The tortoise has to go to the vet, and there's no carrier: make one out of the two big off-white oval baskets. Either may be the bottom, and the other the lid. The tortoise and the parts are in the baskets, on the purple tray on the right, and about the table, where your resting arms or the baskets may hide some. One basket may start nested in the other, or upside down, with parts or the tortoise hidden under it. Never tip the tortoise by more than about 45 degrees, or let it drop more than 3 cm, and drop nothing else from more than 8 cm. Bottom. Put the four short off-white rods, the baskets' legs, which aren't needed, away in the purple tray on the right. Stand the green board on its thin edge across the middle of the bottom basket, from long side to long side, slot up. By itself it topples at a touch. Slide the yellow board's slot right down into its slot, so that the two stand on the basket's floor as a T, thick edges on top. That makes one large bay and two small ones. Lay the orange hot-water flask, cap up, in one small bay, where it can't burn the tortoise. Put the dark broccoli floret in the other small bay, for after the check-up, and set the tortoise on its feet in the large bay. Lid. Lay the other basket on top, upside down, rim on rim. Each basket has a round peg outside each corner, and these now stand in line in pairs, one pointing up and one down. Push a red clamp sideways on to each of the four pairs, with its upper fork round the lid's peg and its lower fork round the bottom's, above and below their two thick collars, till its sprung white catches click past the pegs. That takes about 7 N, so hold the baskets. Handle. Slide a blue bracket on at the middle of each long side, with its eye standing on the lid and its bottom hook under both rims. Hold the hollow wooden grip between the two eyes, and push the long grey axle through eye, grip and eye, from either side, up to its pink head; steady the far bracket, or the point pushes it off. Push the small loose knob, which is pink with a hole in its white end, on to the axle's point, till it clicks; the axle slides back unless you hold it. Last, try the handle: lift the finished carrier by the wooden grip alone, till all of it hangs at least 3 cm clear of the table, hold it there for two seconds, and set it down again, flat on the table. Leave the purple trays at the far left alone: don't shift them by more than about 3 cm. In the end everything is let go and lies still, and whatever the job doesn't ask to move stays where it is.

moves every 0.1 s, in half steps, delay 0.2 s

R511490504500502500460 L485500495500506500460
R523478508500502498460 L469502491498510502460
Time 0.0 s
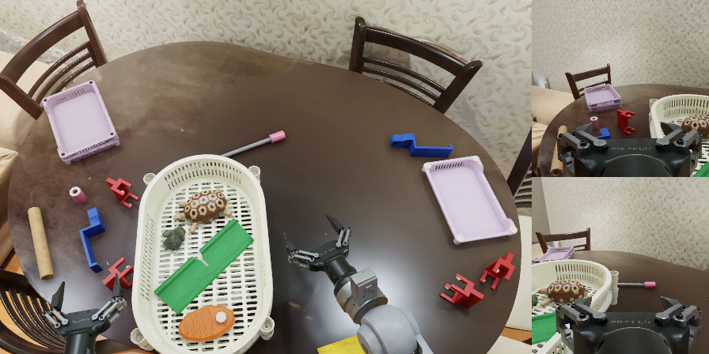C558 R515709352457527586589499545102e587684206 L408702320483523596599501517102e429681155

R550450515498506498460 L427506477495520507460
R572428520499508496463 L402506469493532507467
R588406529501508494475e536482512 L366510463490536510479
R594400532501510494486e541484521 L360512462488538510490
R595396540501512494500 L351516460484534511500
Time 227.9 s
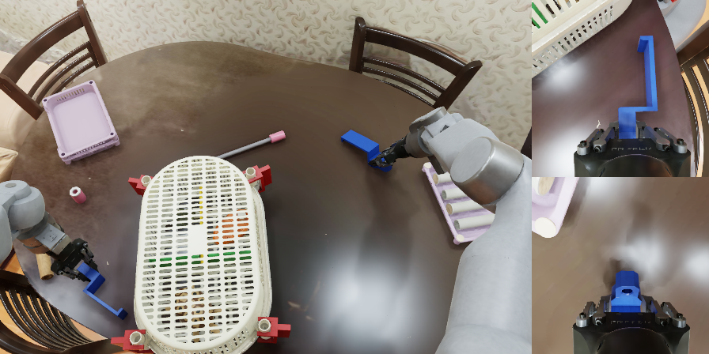C558 R573753423470589535424500435044e584627328 L389754332522596486447500415023e373628268

R501432496 L500412510504500499490
R485442481502514511490 L498396536519498497490e464458449
R469458470503526521490 L496394550529498497490e460464438
R445474442501538533490 L498386559533498498490
R432474434502546537490 L501378565535498496490
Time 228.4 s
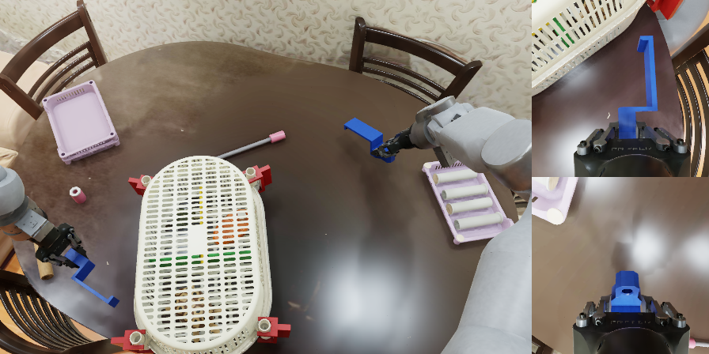C558 R572740421468586541418497443044e593616323 L387733338523597497448510415023e367619260

R418472423497550540490 L500376569539498497490
R414470422495552542490 L494380568539496497490e474488439
R413468424491552541490e566510434 L496382570543494497490e478500439
R416470421485552540490e554516442 L497384579547490498490
R419468429482546535490 L498388581551486501490
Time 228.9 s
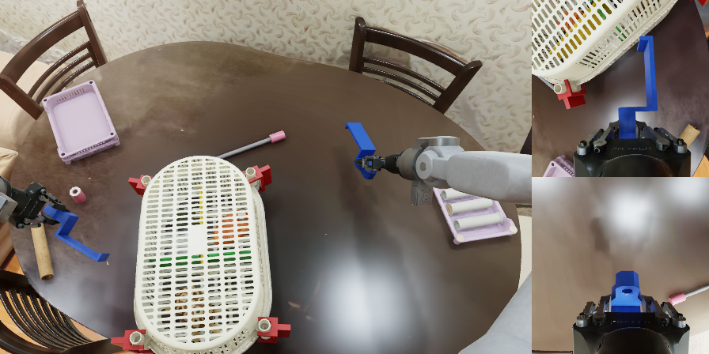C558 R557734405466576556406466489044e609611309 L384703356524591533453540422023e360613244

R425474430478542533490 L500388585555484501490
R426466437476544534490 L503392580558480504490
R423466430470544535490 L505394580559476508490
R421464430466540535490 L518410562555476513490e496528487
R421464430461538536490 L524426549550476517490e499530504
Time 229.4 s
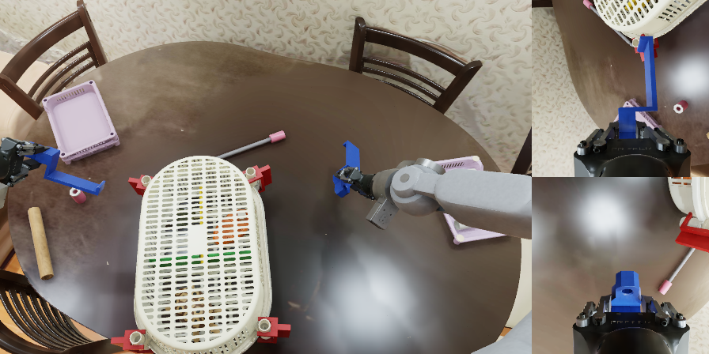C558 R539728388468578553428443540044e617613301 L381674380509563577463574444023e357614234

R424464432459534536490e511514486 L534448524541478521490
R428464435457530535490e511516486 L541462509534480528490
R430468433453526537490 L548488490523488530490
R430470433451522538490 L546506477515494529490
R434470436451518538490 L530512477506496521490e504524511
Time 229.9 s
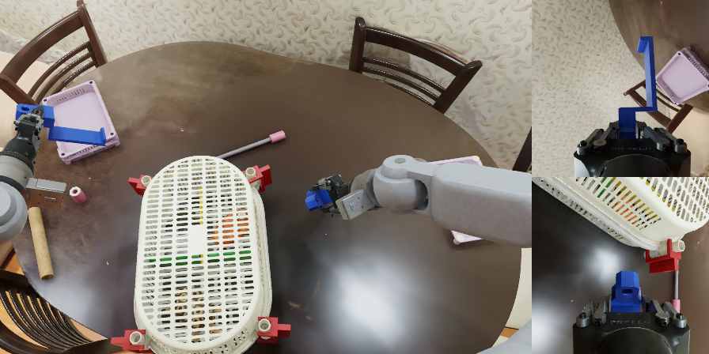C558 R520720369454583531465451580044e619615299 L386659386480529594453581465023e357619236

R440472437451514538490 L525512482502500514490e501528504
R443474442453508537490 L525510474503500519490
R448478447455506535490 L530516465504500525490
R456482458465504528490e492522511 L545544441500506535490e500560478
R468488464472500524490e492524509 L552556424497512542490
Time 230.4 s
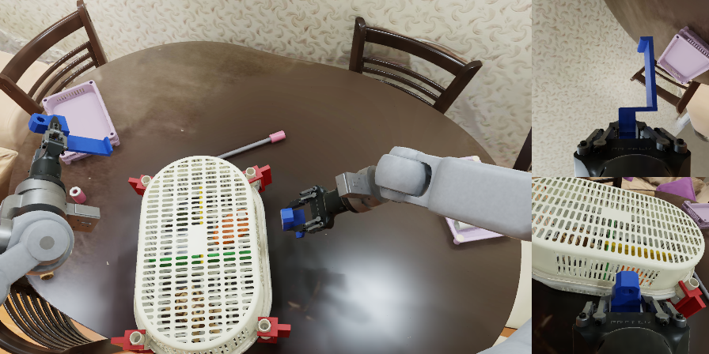C558 R503712352428569501488485598044e618618299 L392663380473519594437571468023e358625238

R476492476481500517490 L560580413489516543490
R488500488488500508490 L560590409487520542490
R493498493495500503490 L554604412486522536490e497542447
L546614419485522530490e500550441
L539608427486518524490
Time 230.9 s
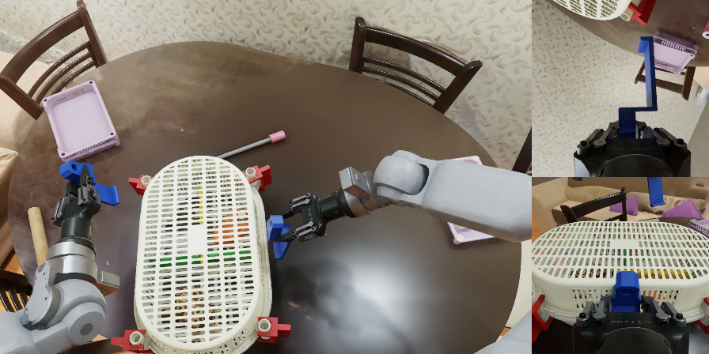C558 R497710346419559492489499599044e617621301 L405681359482516597410538477023e358633231

L535600435486518522490
L528586444487516518490
L520572455489512516490e503524470
L513544472494508511490e505526472
L505528483497504506490
